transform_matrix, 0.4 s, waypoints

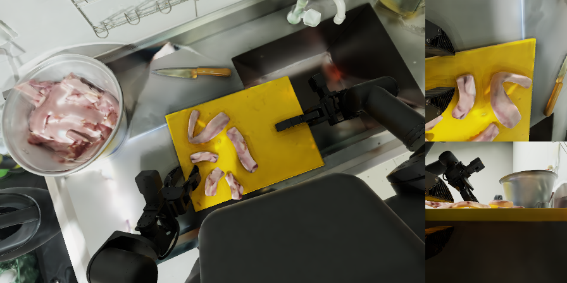R 228 -226 3, 7 100 -1, 0 -1 -100, 34. L 214 95 26, 48 -46 -74, -32 -88 34, 46. Camera 159 34 780, 14 -6 -99, -39 -92 0
right matrix: 0.997 -0.004 0.071 0.228 -0.071 -0.006 0.997 -0.226 -0.003 -1.000 -0.006 0.003; gripper: 0.034
left matrix: 0.814 -0.323 0.483 0.214 -0.076 -0.884 -0.462 0.095 0.576 0.339 -0.744 0.026; gripper: 0.046

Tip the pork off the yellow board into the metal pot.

right matrix: 0.998 -0.003 0.069 0.229 -0.069 -0.002 0.998 -0.212 -0.003 -1.000 -0.003 0.004
left matrix: 0.809 -0.325 0.489 0.215 -0.051 -0.869 -0.493 0.113 0.585 0.374 -0.720 0.036; gripper: 0.044
